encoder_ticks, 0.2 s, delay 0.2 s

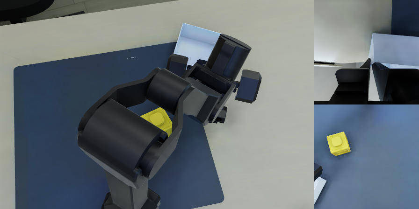R joints -54 92 33 17 -14 167, 260 -282 42, 63 -43 -65, 57 82 0, 1. Camera -124 -5 702, 45 -17 -87, -34 -94 1
1435,3096,2418,2247,1883,3950,1

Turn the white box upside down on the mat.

1436,3051,2446,2174,1885,3948,0
